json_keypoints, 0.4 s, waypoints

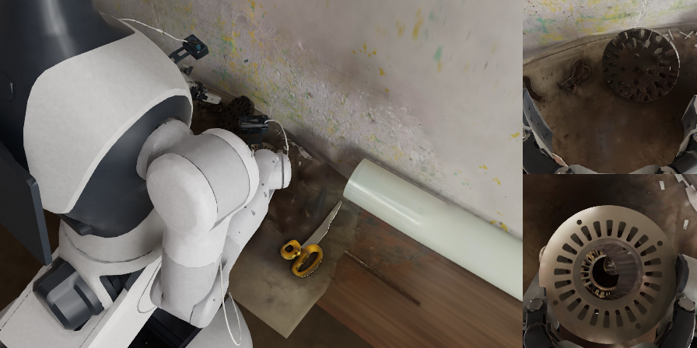R 394 1 94, 53 52 -67, 70 -71 1, 97. L 453 241 169, 80 -12 -58, -16 -99 -2, 126. Camera -308 -610 1114, 50 43 -75, 66 -75 0
{"right": {"points": [330.7, -61.2, 174.8, 353.1, 42.9, 94.1, 435.7, -40.7, 94.8]}, "left": {"points": [356.6, 255.5, 239.1, 441.4, 169.0, 167.9, 464.4, 313.4, 170.2]}}

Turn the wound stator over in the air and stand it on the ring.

{"right": {"points": [356.4, -96.6, 211.3, 370.4, 14.5, 153.5, 419.9, -34.6, 121.9]}, "left": {"points": [346.3, 228.7, 265.7, 420.8, 134.8, 192.4, 458.4, 276.1, 195.4]}}
